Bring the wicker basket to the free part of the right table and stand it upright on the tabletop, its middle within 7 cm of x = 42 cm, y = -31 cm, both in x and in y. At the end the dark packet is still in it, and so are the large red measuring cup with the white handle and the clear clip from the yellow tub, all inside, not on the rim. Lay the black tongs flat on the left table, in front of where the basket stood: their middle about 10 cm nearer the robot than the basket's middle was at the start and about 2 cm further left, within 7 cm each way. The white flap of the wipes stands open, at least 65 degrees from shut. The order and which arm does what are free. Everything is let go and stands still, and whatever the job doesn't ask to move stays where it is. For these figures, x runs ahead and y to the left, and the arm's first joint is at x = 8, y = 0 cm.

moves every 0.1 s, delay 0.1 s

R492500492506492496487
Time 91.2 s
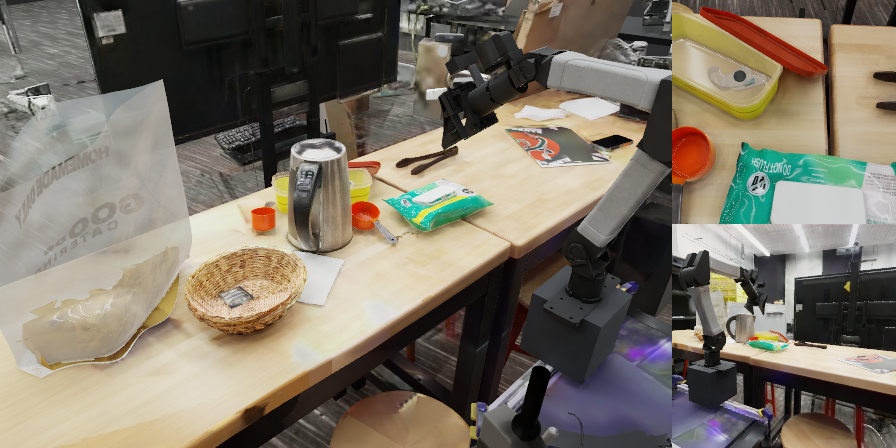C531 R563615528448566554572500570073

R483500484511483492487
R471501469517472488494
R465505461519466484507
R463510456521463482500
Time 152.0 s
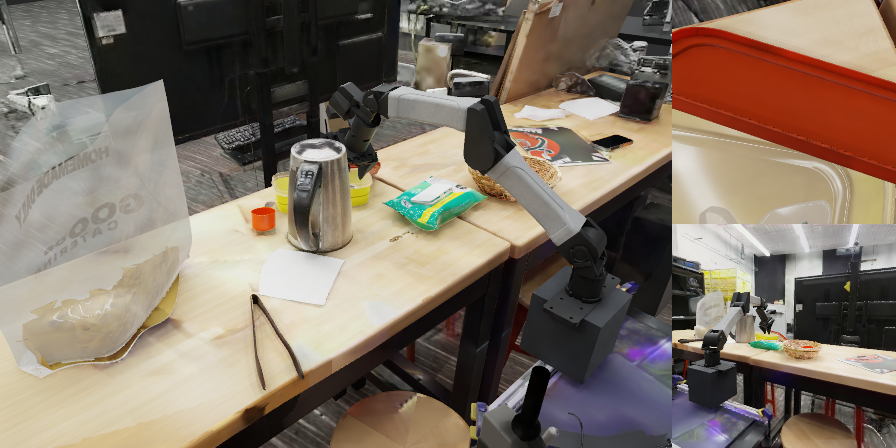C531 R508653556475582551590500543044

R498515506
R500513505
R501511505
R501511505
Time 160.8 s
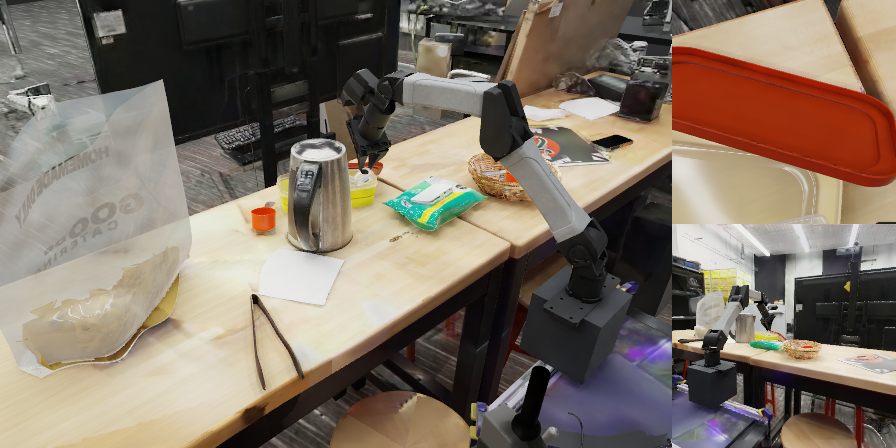C531 R519643557477581553592501538022

R586471508502509501500
R583477506501508500500
R580477504502506501500
R578474504503505502500
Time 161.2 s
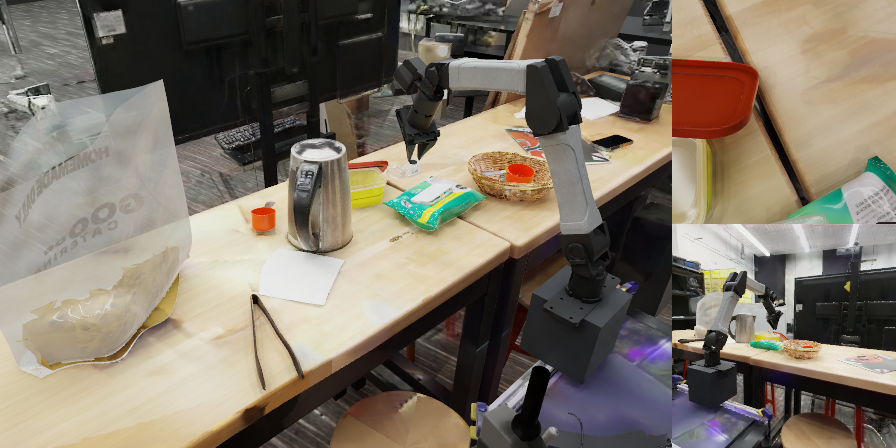C531 R550640559487584552597498526022

R578472504505505503500
R578473505506505503500
R578477504506504503500
R578480504506504503500
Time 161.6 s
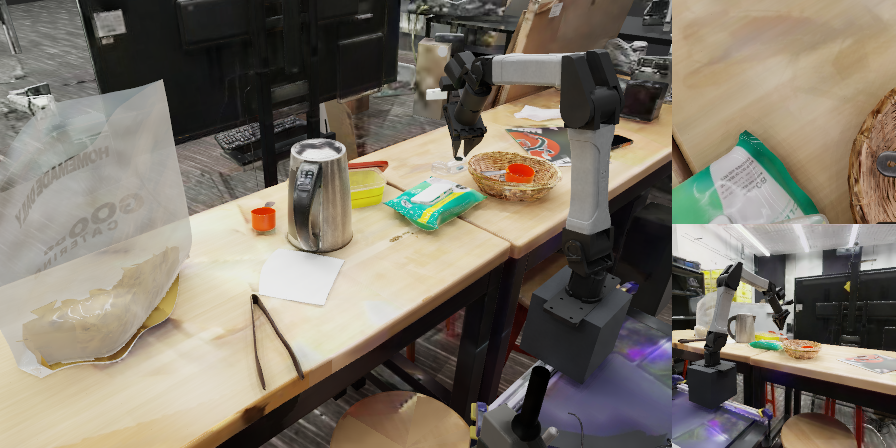C531 R579638561493585552599498515022

R577482506507504502500
R576483508508504502500
R563492509509503502500
R551501510510503501500
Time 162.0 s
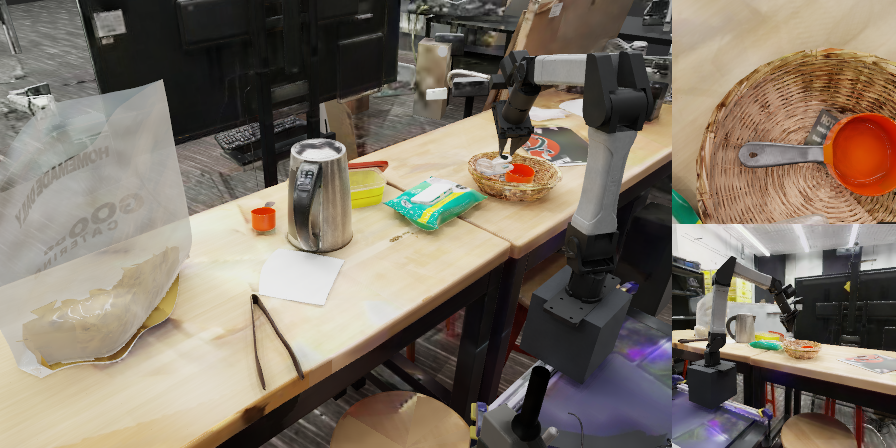C531 R607638562499585553600499503022

R527514507509500501500
R509520506508498501500
R497517506507497501500
R496512507507498501500
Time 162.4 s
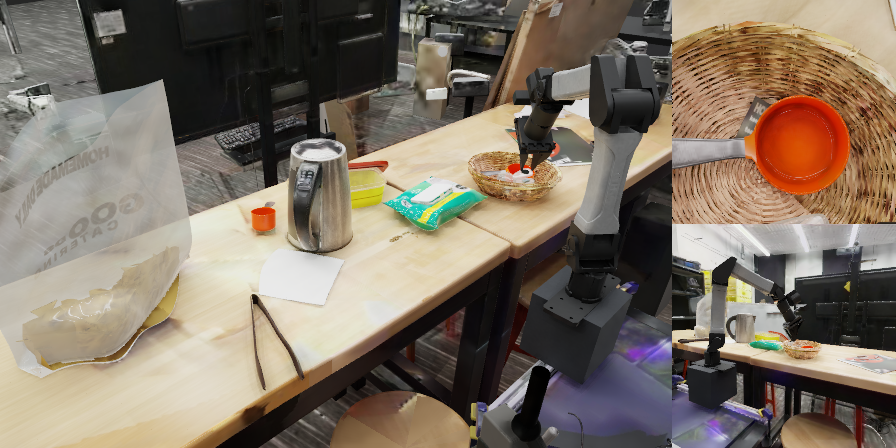C531 R619649561501585553600500499022

R496506507506498500500
R497506504504498500500
R497501503503498500500
R497498502
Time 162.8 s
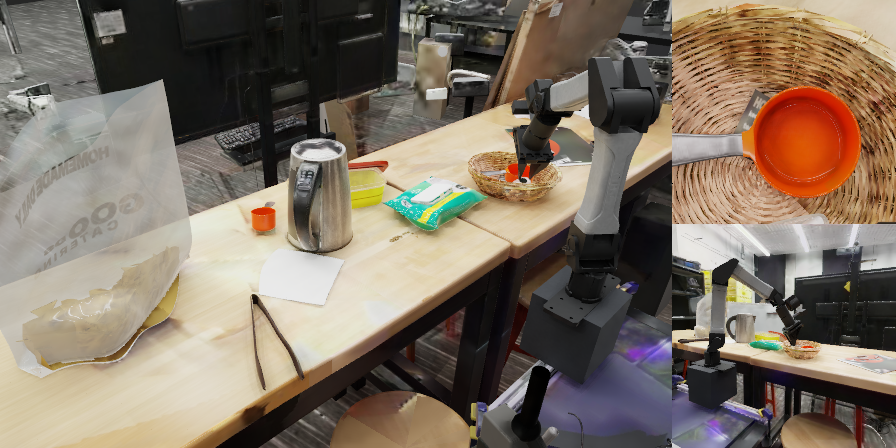C531 R618654562500584555600500499022

R498497501
R498496501
R498496500
R497496500
R498496500
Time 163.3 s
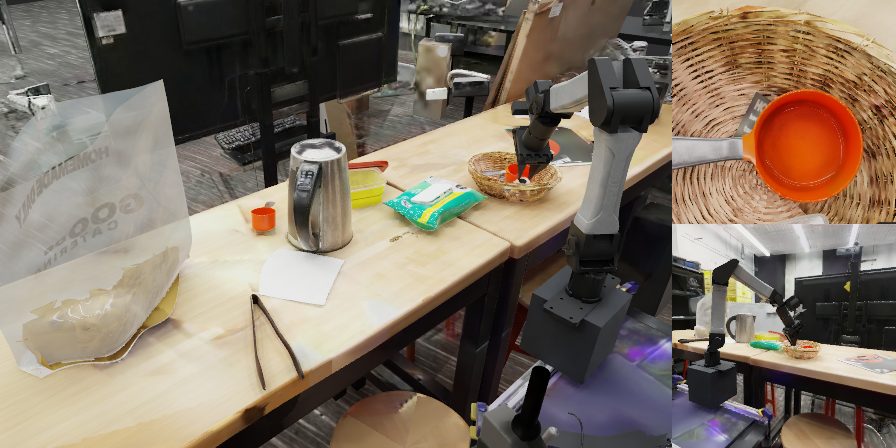C531 R618655562500583556600500500022

R498496500
R498496500
R498497500
R498497500
R499497500
R499497500
R500497499
R500497499
R500497499
R501498499
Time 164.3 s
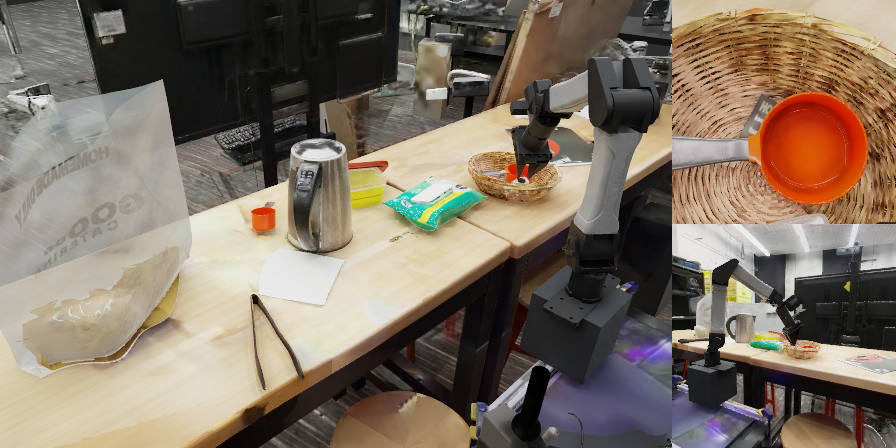C531 R618654562499583556600500501022

hold
hold
hold
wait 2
R501501499500501500521
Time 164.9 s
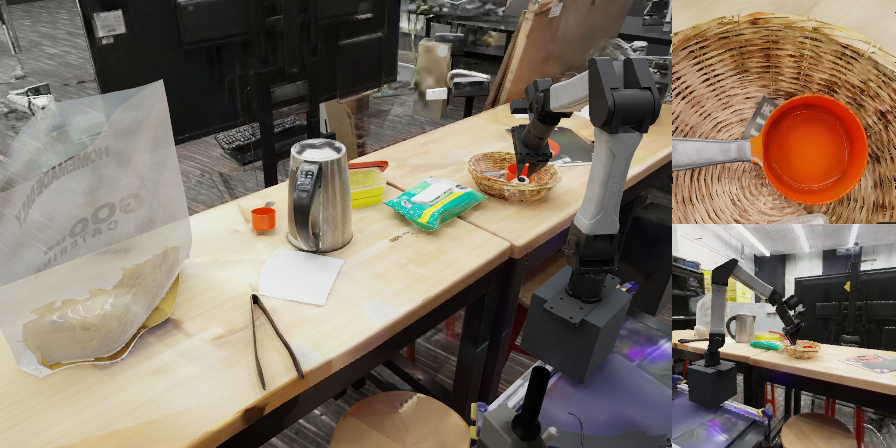C531 R617654562499583556600500501022

R501501499500501500521
R501500500500501500514
hold
hold
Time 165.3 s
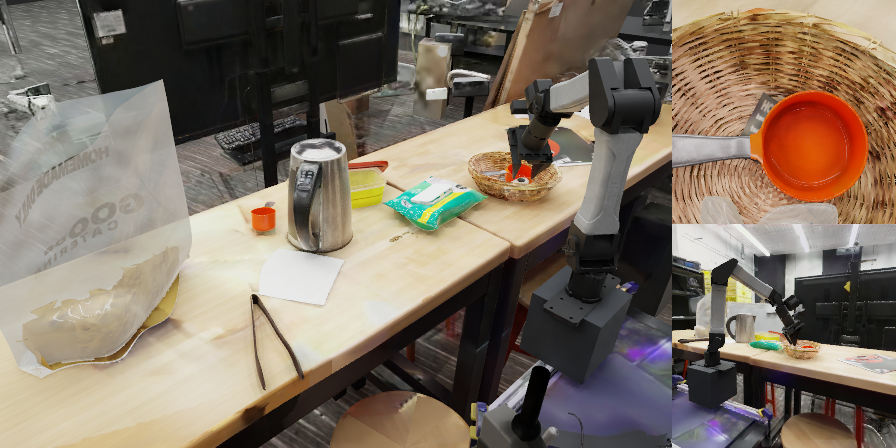C531 R617654562499583556600500501042

hold
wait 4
R501486497499499499500
R502471492499497497500
R495455494509486489500
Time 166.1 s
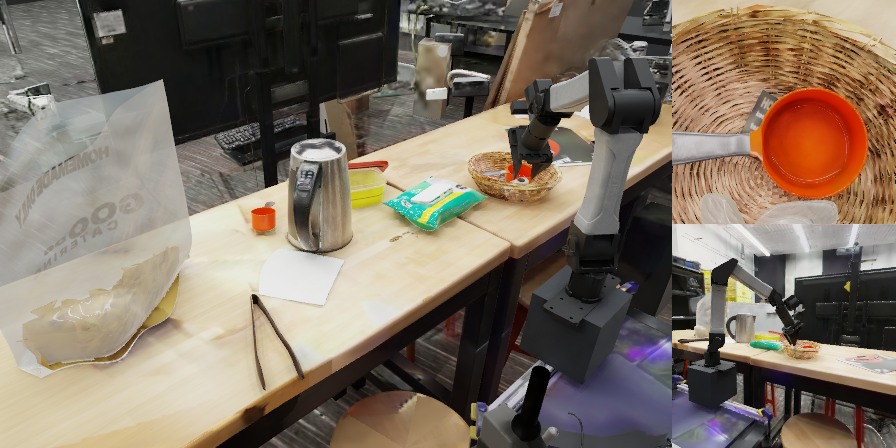C531 R618653561499584555600500501041

R488444498519475482500
R478456497526465475500
R473477495528460470500
R473496492527459467500
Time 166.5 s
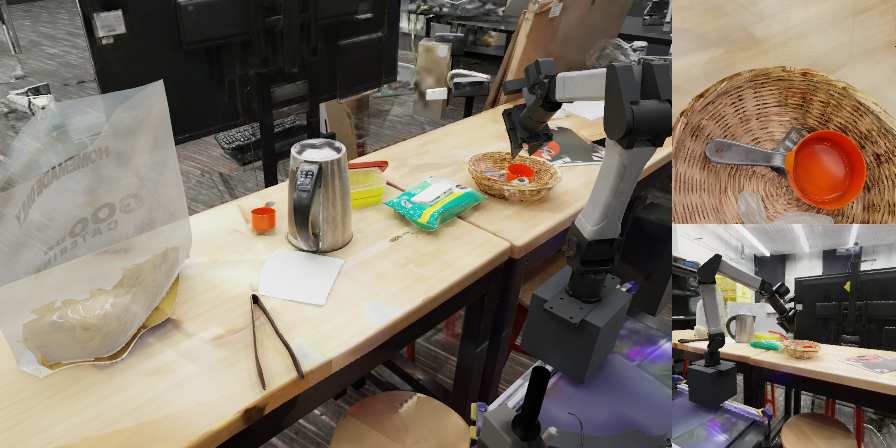C531 R612637559494571570596484524041

R472499493527459466500
R471492496530458467500
R468484498533457469500
R466483496534456470500
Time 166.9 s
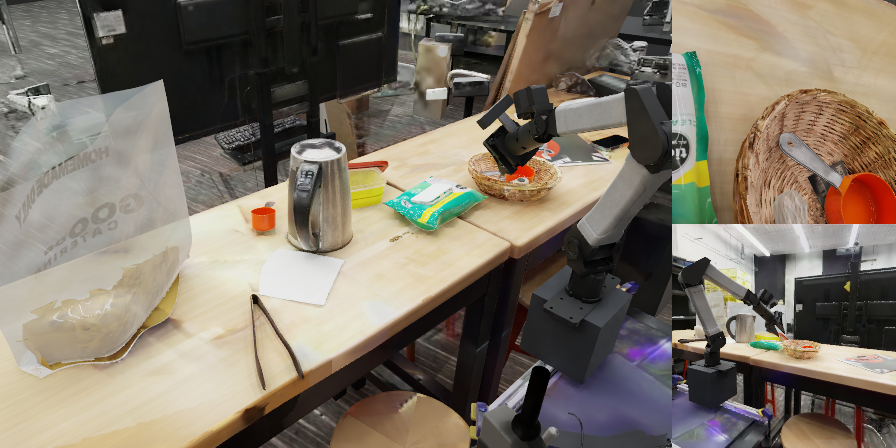C531 R602641551480559578568451555041

R463485494534455470500
R461488490533455470500
R460490488532454470500
R462491487530457472500
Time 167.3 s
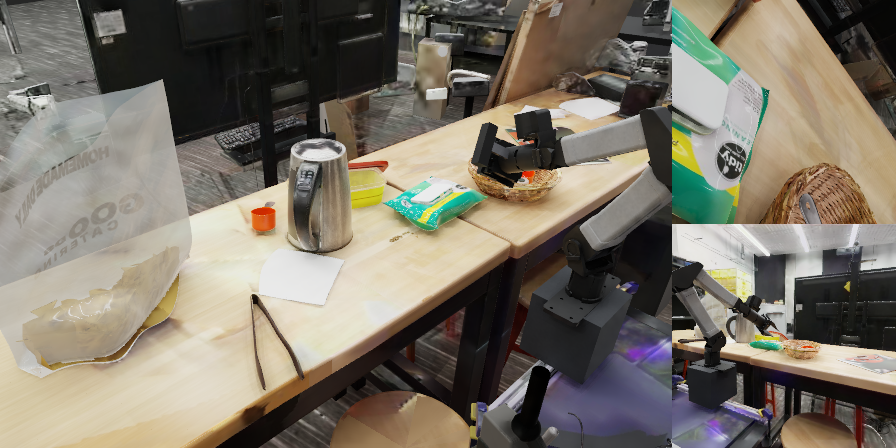C531 R592641546458546578523422558041

R465492486528459475500
R470494488524466479500
R474496489520471483500
R481497492515479488500
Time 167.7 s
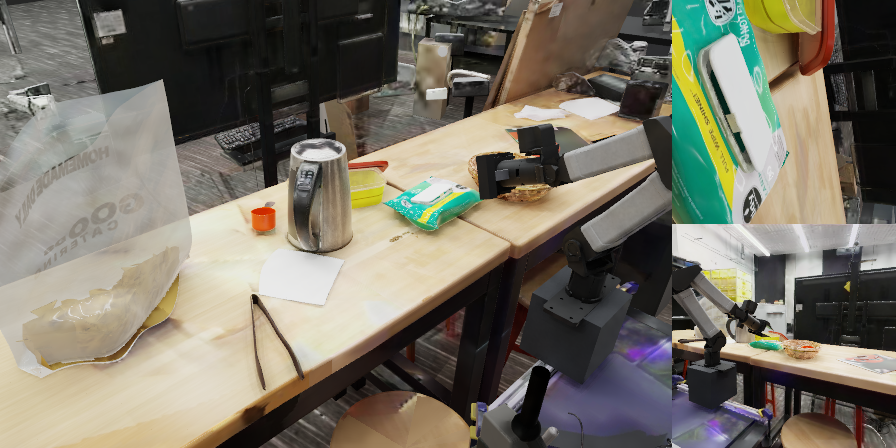C531 R583641541440542568485410542041

R487499494510485492500
R492500497507491495500
R495500498505494497500
R496501499503496498500
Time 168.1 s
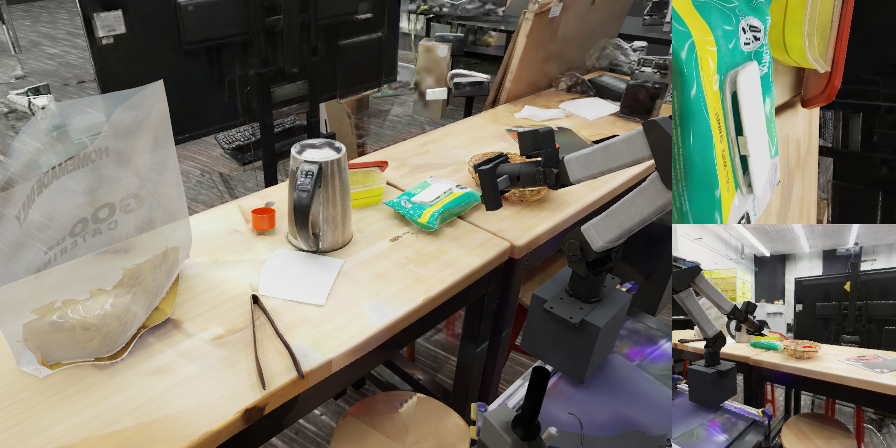C531 R580641540434541563473409531041

R497501499502497499500
R497501499
R498502499
R498502499
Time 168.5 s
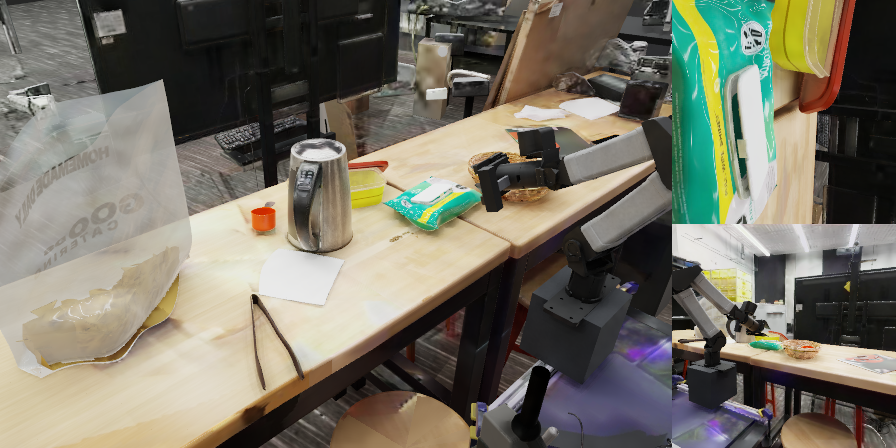C531 R579640539433540563472409529041

R499502500
hold
hold
hold
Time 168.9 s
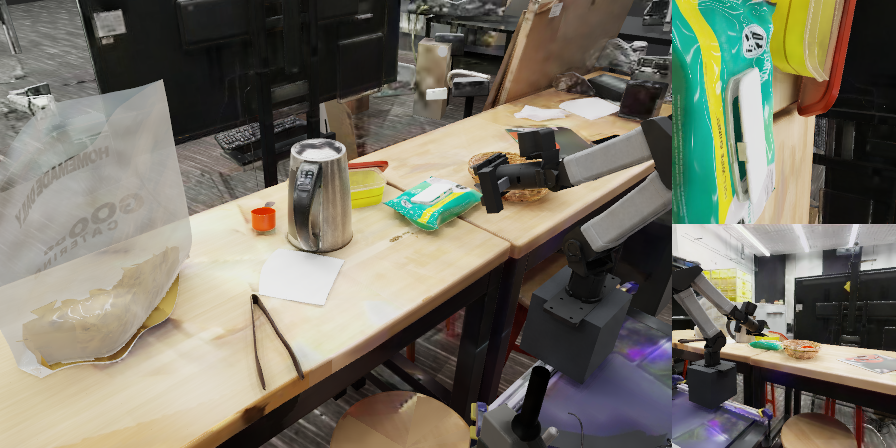C531 R579640539433540562471408528041

hold
hold
R496506506498502497500
R491510512495504494500
R487512517494504493500
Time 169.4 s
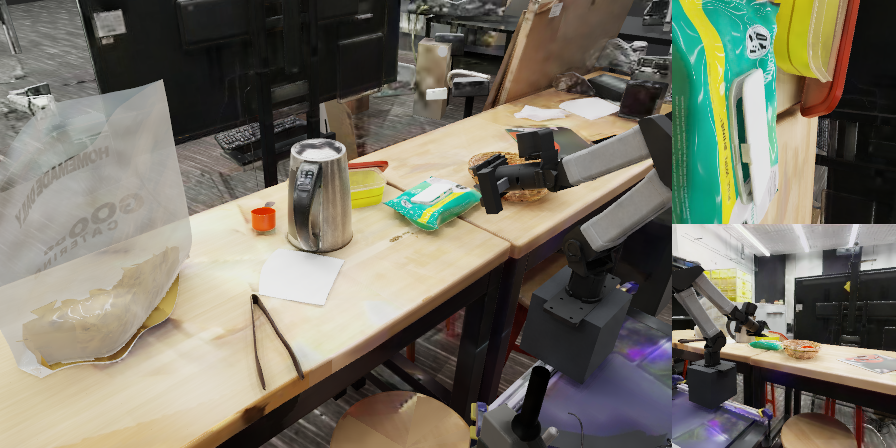C531 R578643539433543561469410530041

R485503522496504493500
R486501524497504494500
R486504522496504495500
R488507518496504495500
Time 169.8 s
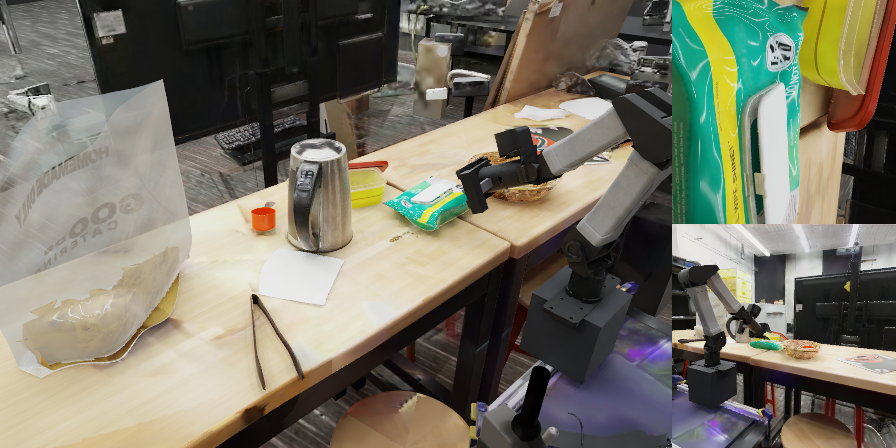C531 R571647544436551558462414535041

R490507515496503496500
R492504513497503497500
R494502512498503498500
R494499512498503498500
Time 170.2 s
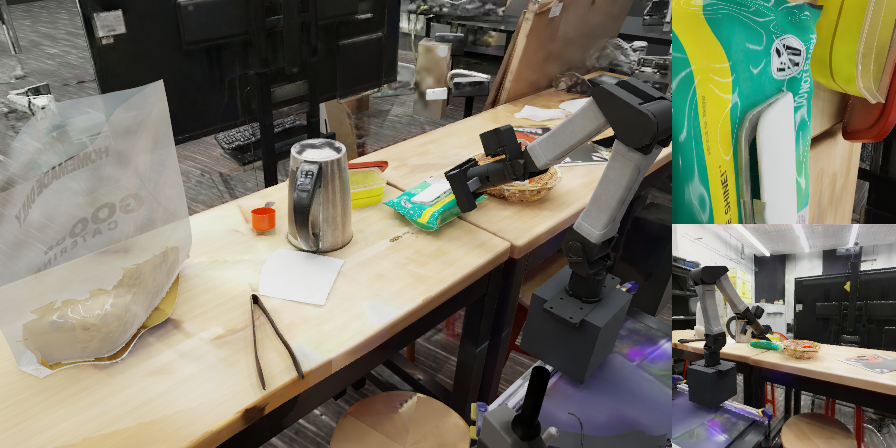C531 R567651548438556556459417538041

R494498512499503499500
R493497512499503499500
R493497511499503499500
R491491513500503500500
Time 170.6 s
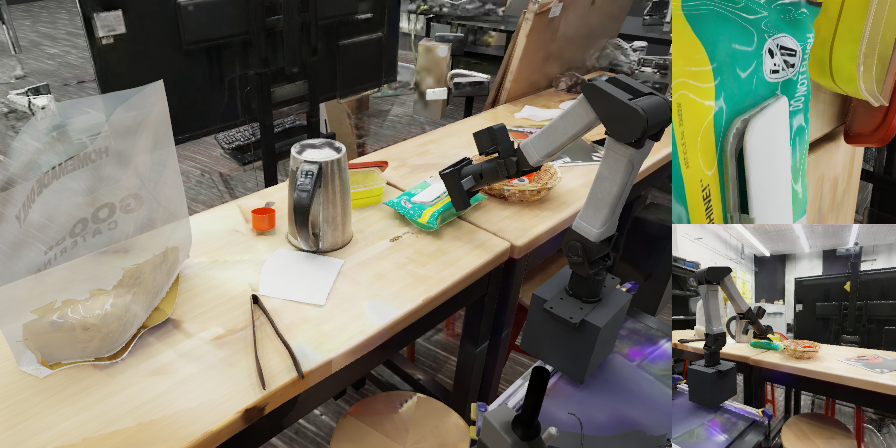C531 R565652550439557555458418538041

R490487514501503501500
R487482516502503503500
R486480517502502503500
R485480519502502503500
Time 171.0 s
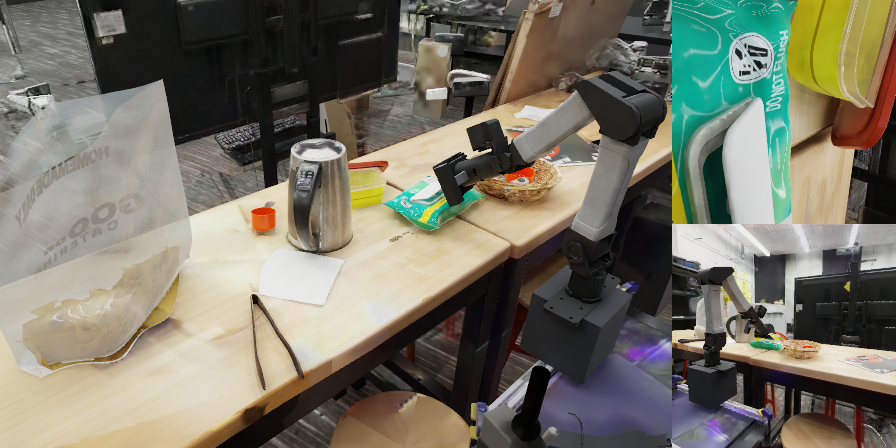C531 R562649554439556556459417537041

R484479520502503503500
R484483519502502503500
R484486517501502502500
R495490508499502500500
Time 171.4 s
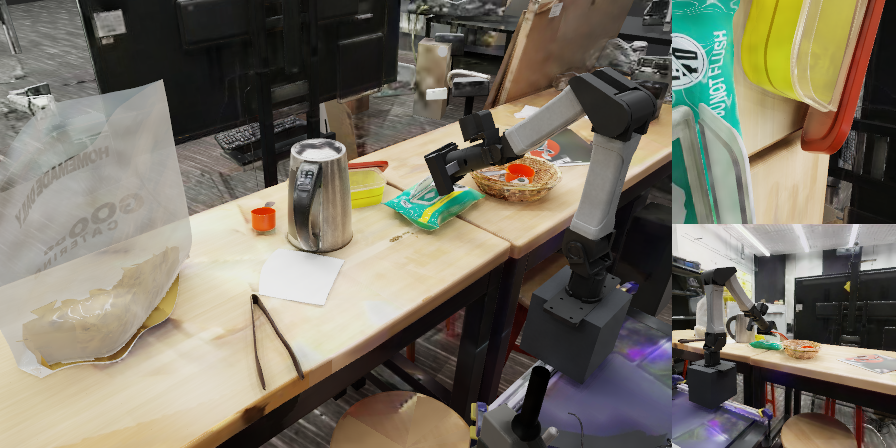C531 R556644559437552558461415535041

R503491498
R519487483496502498500
R531481471496502498500
R540473462497501498500
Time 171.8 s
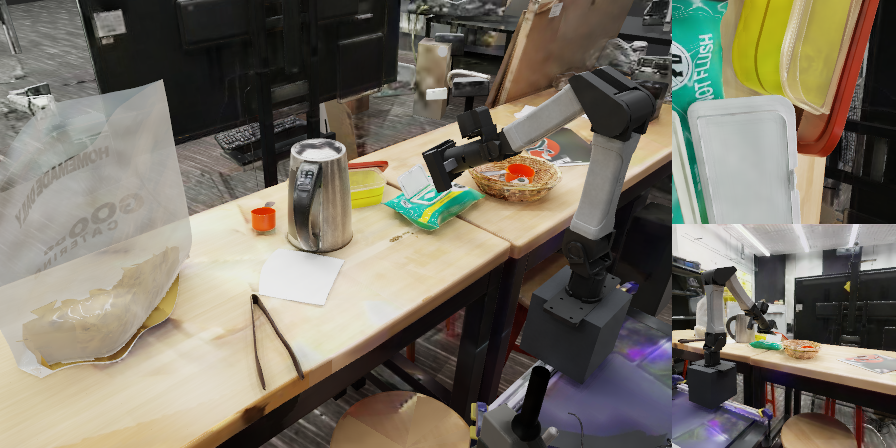C531 R557642558437553557461415536041

R543473460497501498500
R539479465496501498500
R534485468496501498500
R526492476496501498500
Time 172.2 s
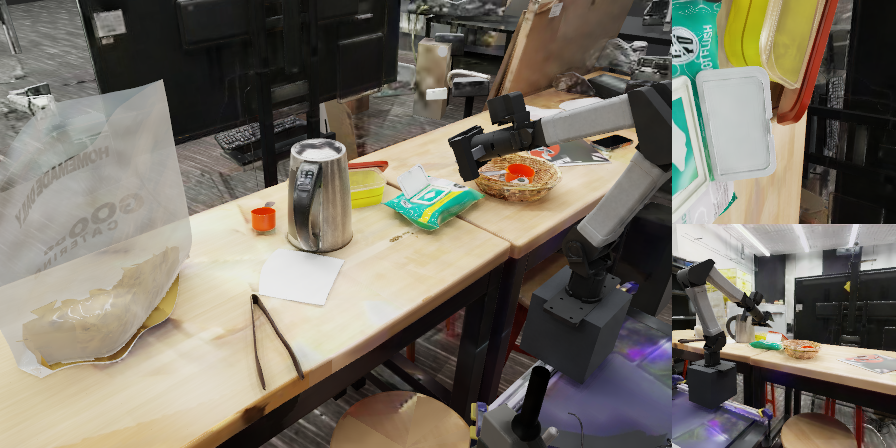C531 R568629548437549560464413533041

R520495482497501498500
R512501488496500498500
R508505492496500498500
R506506494496500498500
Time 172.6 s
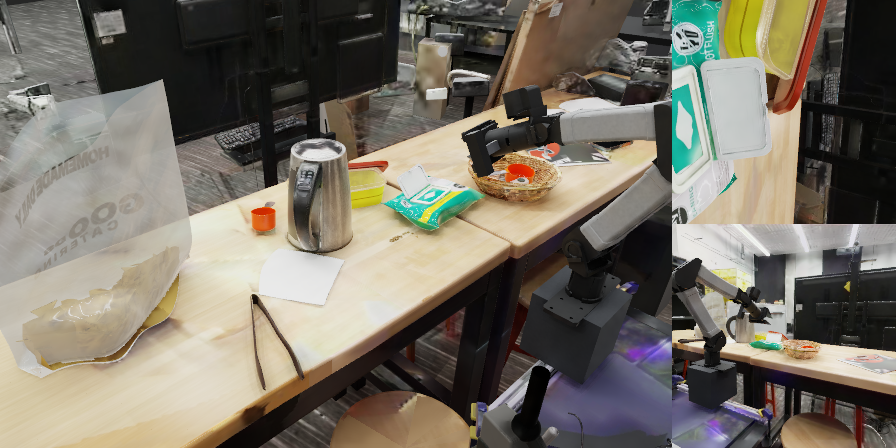C531 R573625544437548560465412533041

R505505496497501498500
R505503496
R505502497
R504501498
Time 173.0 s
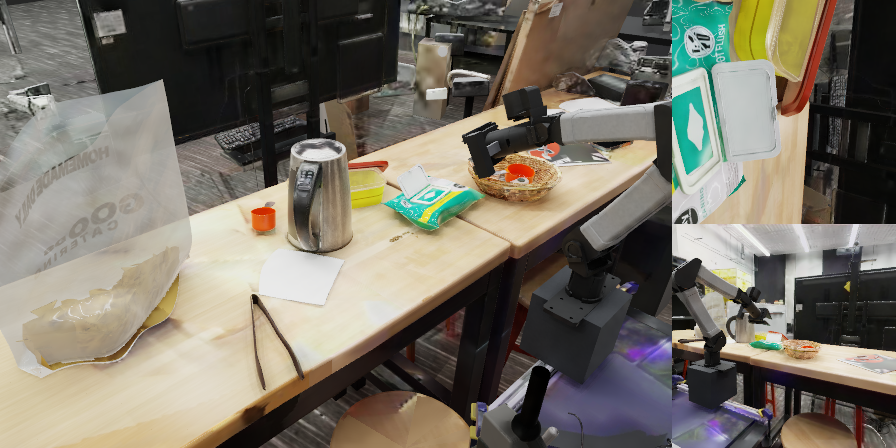C531 R574626543437550559464414535041

R503499499
R502498500
R502498501
R501497502
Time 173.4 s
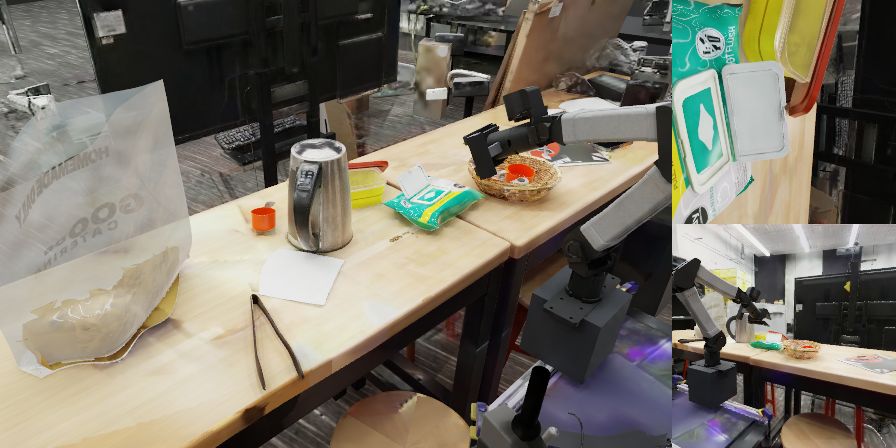C531 R574627542438552558463415536041

R501497502
R500497501
R500498501
R500497501
R499497501
R499497501
R499498501
R499497501
R499498501
R499498501
R499498501
R499498501
R499498501
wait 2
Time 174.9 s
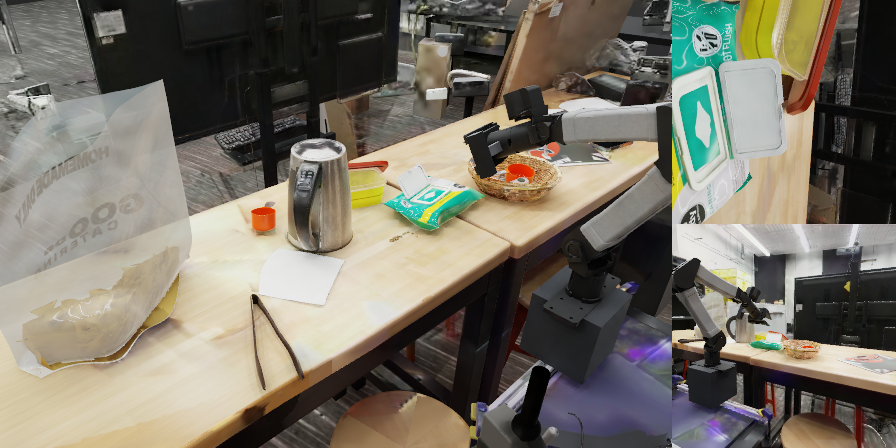C531 R574626542438552559463414536041

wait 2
R497505499489512506500
R493510498478524512500
R479512494467533518500
R472516491459538521500
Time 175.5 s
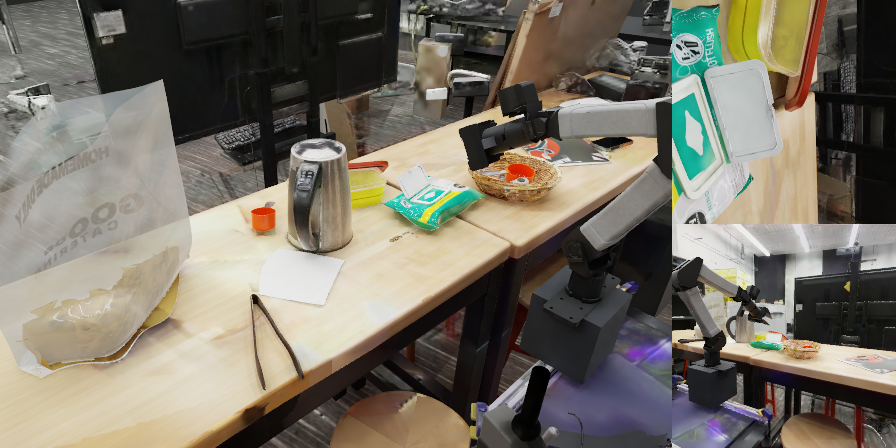C531 R571625543441553561473416547041

R469517489455541522500
R469518487454542521500
R468518485454541520500
R466518483453540520500
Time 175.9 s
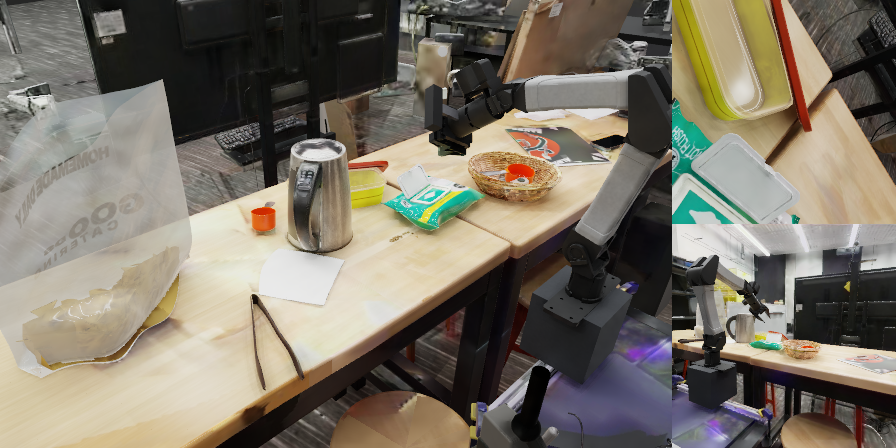C531 R556624543447563557512439578041

R468517483456537518500
R469516484458534516500
R474516485464528513500
R476515486469523511500
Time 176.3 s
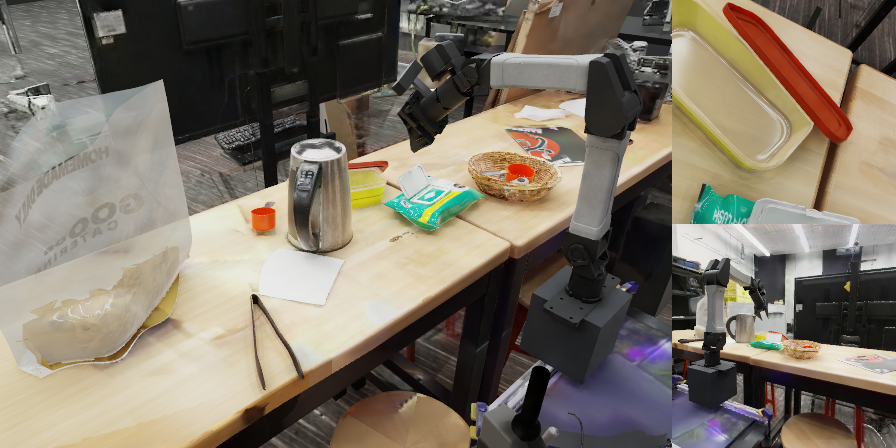C531 R544623543451571550550476583041

R484514487477515507500
R488512490483509504500
R494512490488505501500
R497512491491502499500
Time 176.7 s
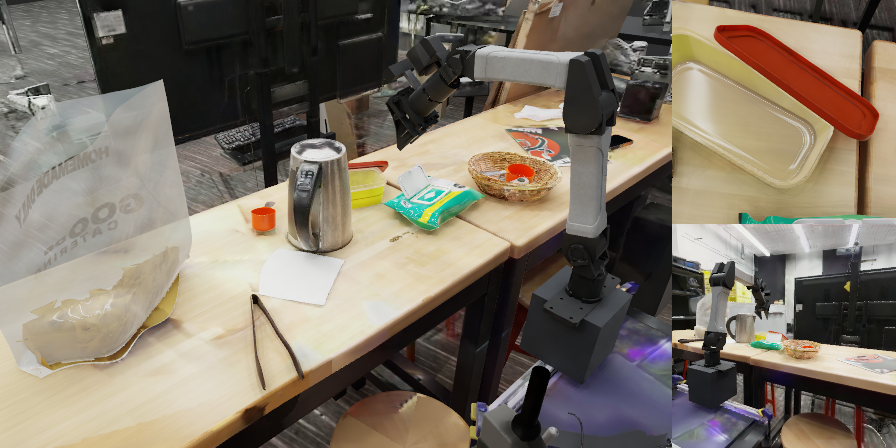C531 R538623543452575545564495576041

R500513491493500498500
R500513491494500498500
R500513492495499498500
R500512492495499498500
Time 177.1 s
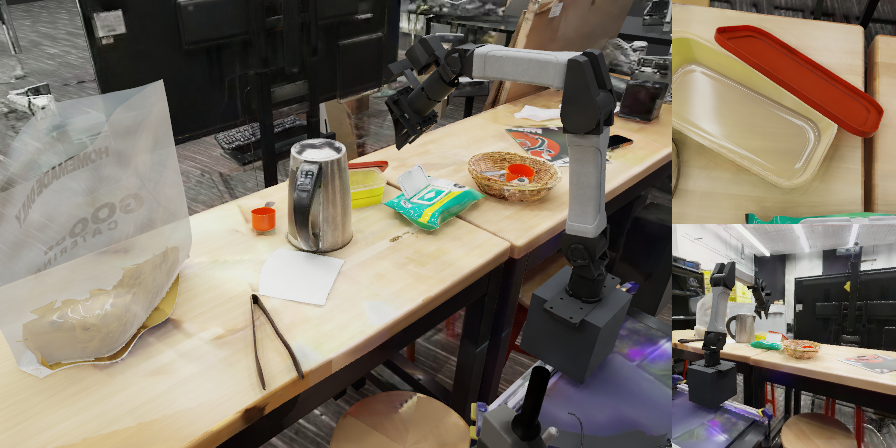C531 R537623543452576544566498575041

R500512493496499497500
R500511494496499498500
R501508496498499498500
R501503498
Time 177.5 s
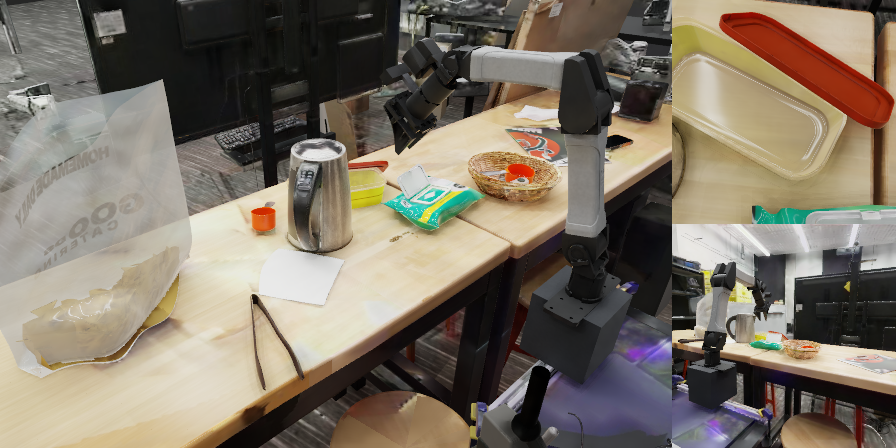C531 R537626541453578541565500576041

R502502500
R501502500
hold
hold
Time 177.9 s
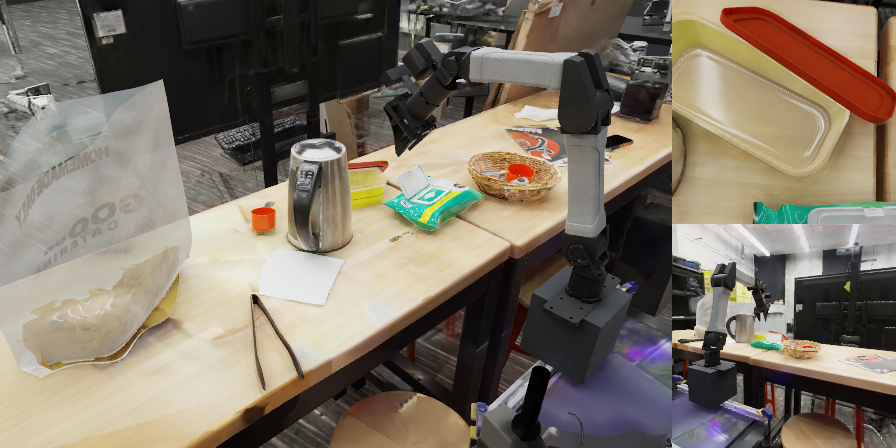C531 R537627541453578541565500576041

hold
hold
R496507514497510501495
R493515526493520502495
R487524542489529502492
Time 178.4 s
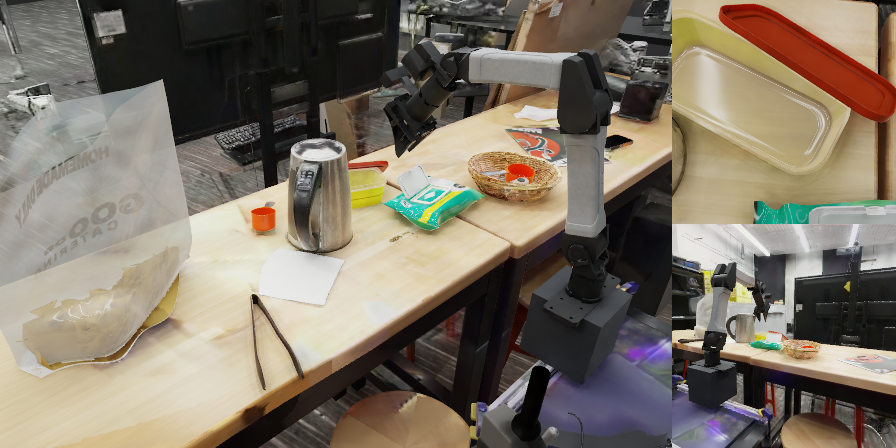C531 R536628541454579540567501574036

R486527552488534501500
R486524557491534502500
R485522556493533503500
R488521544496524504500
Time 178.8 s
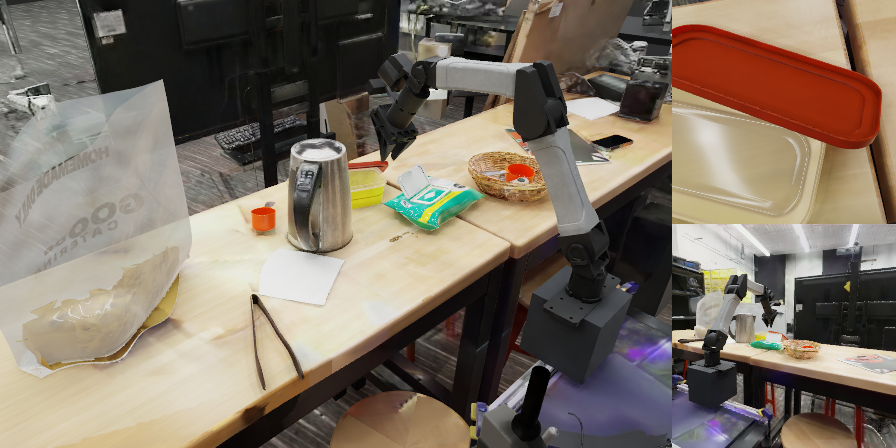C531 R529639556466584542585509552030

R490522534499517504500
R498522519500510502500
R498520514502506502500
R500518511503504502500
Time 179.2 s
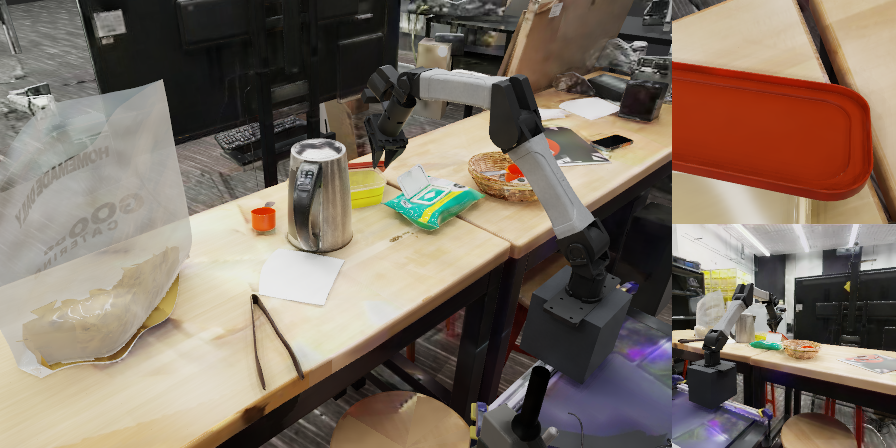C531 R526648564471586543592512538030

R503518508502503500500
R502507508502503501500
R499495512504503503500
R498492513505503503500
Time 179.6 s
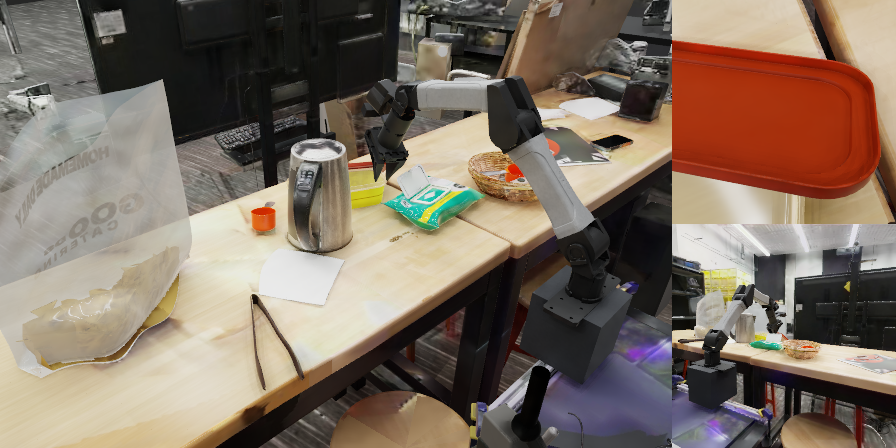C531 R527656563473587541592510537030

R499492512504503503500
R500493511504503502500
R500493510504503502500
R501494509503503502500
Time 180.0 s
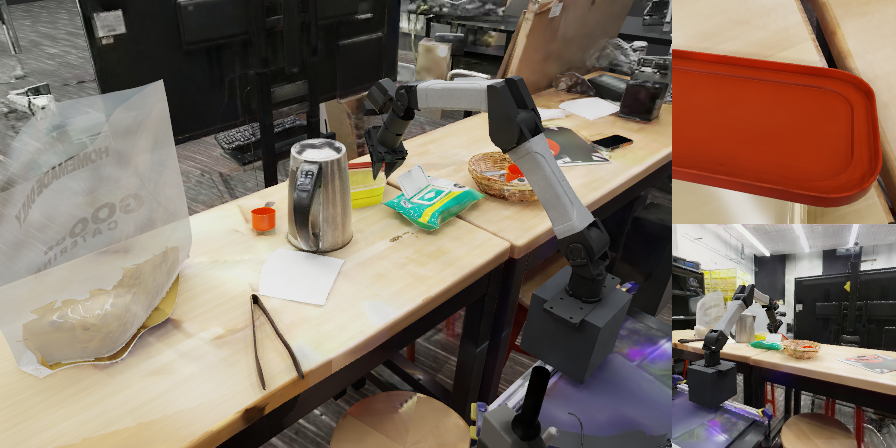C531 R526655564473586542592511537030

R501494507502502502500
R501495504
R500496501
R499496499
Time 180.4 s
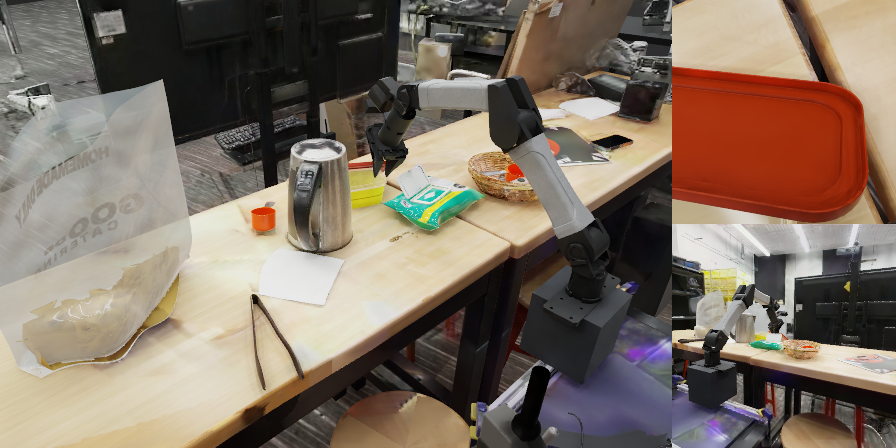C531 R527655566473585545593512535030

R498497499
R499497498
R499497499
R499497499
R499497499
R499497499
R499497499
R499497499
R499497499
R500497499
R500497500
R500497500
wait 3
R500499499500500500495
R500500499500500500495
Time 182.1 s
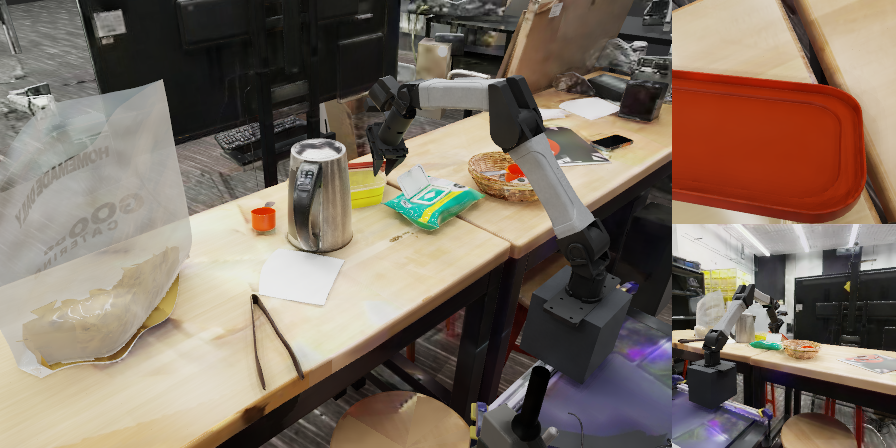C531 R527654566472585545593512535029

R500500499500500500495
R500501500500500499495
R500502500500500499495
R501502500500500499495
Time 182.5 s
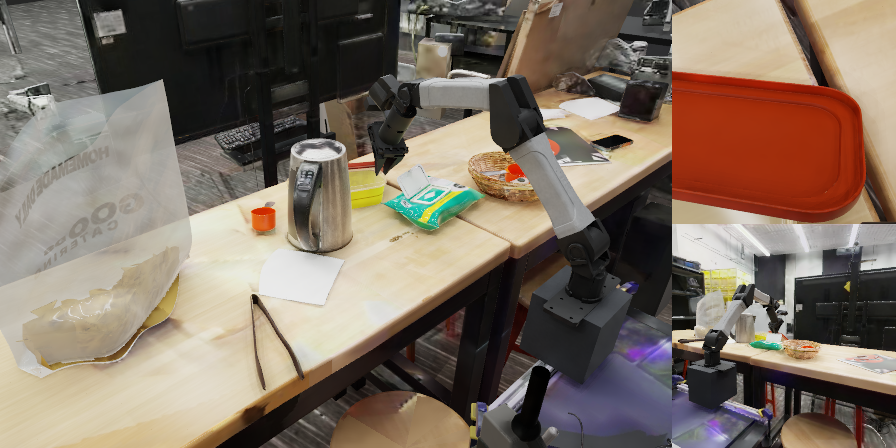C531 R527654566472585545593512535016

R501502500500500499495
R501502500500500499495
R500502500500500499495
R500502500500500499495
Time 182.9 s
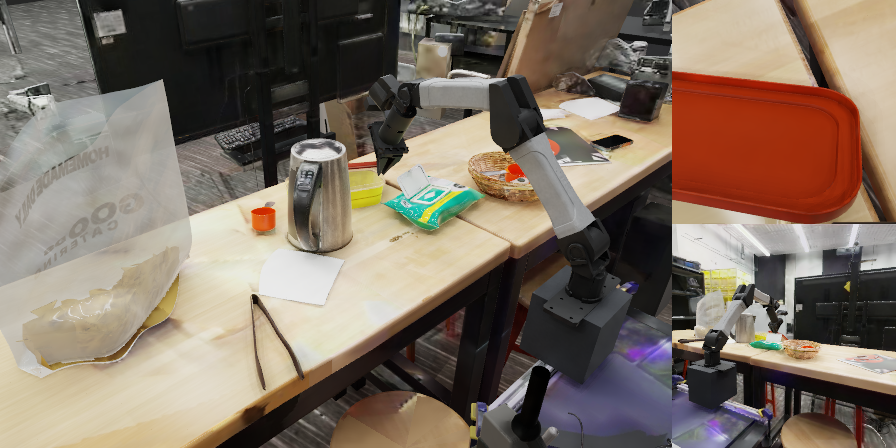C531 R527654566472585545593512535006

R500502500500500500496
hold
hold
R500502500500500500507
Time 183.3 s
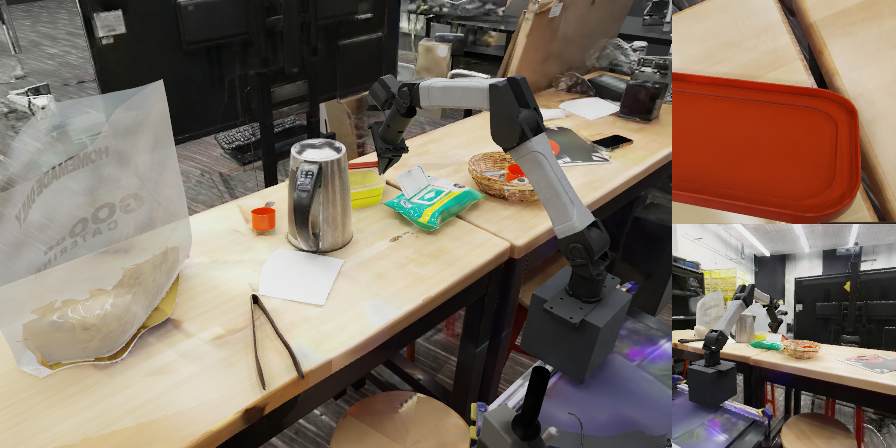C531 R527653566472585546593512535003

R500502500
hold
hold
hold
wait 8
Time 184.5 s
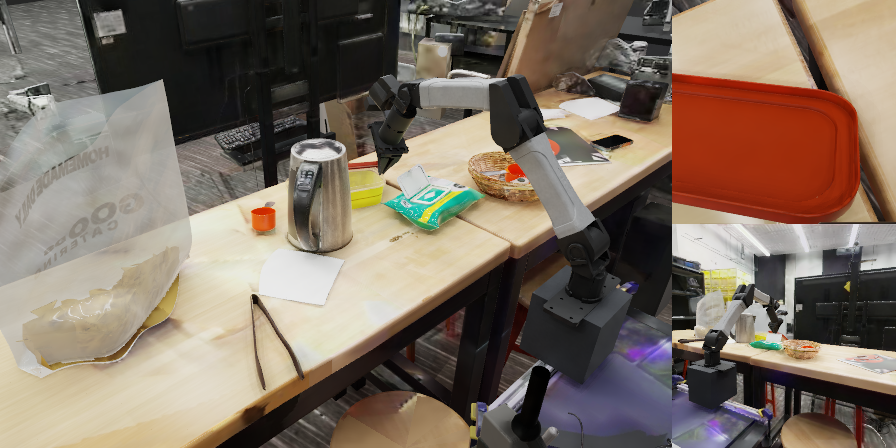C531 R527653566472584546593512535003

hold
R501502499
R501502499
hold
hold
R501502499
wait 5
R498501498498501499500
R495500496497503498500
R490500496498506498500
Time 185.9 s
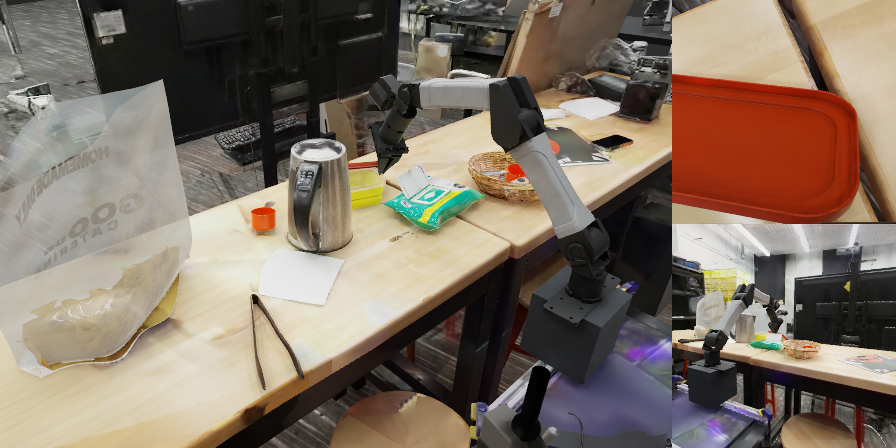C531 R527653566472585546593512535003

R484500498499509499500
R480500500500508500500
R478499503501507501500
R486499504501506501500
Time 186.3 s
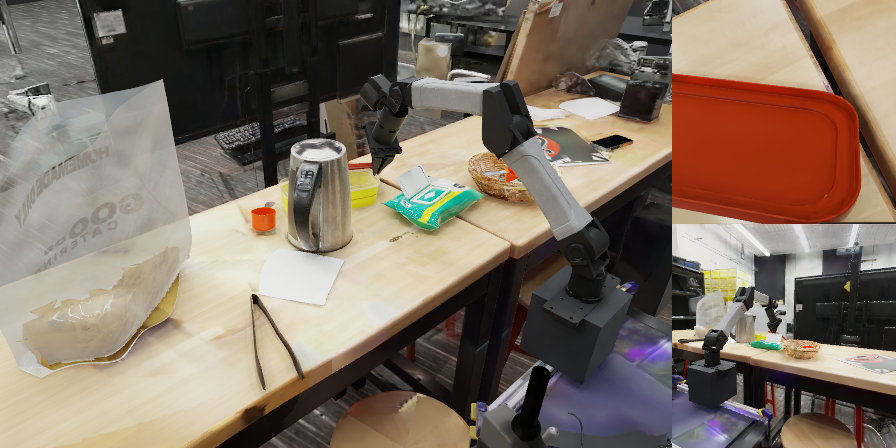C531 R522653565476586546595511530003

R494499504501505501500
R499499504501504500500
R499499505501503500500
R499499505
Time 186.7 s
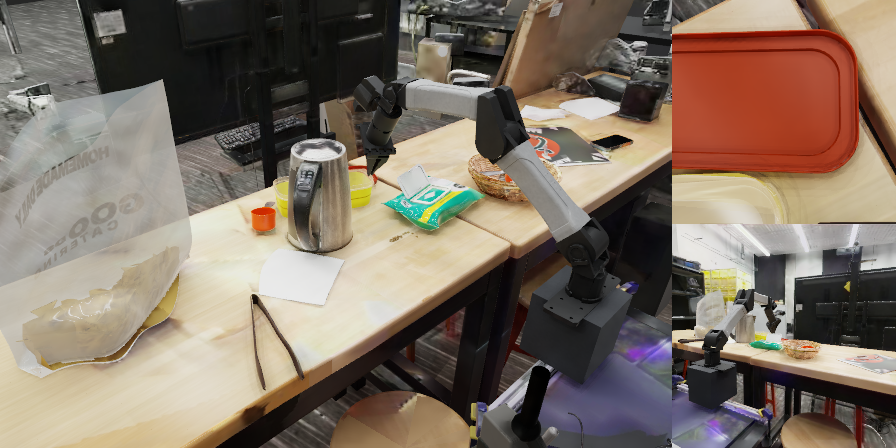C531 R520653564476586546595511528003

R498499506502502500500
R498500505
R498500503
R499500503
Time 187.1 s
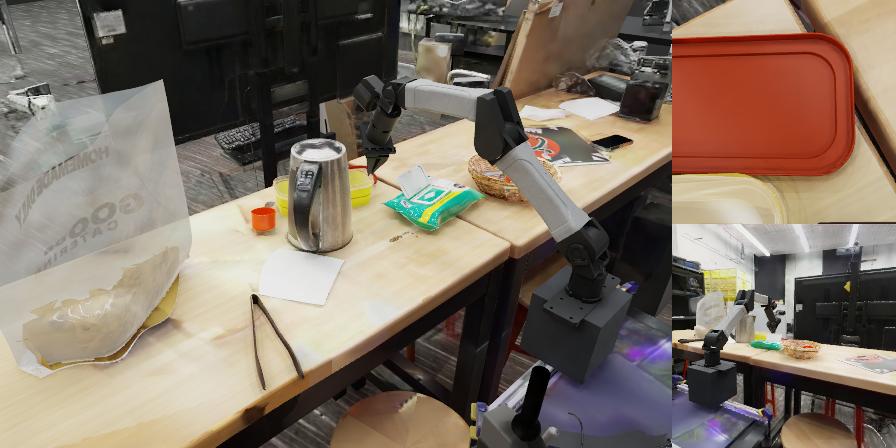C531 R520653565477585547596511527003

R498499502
R499499502
R498499501
hold
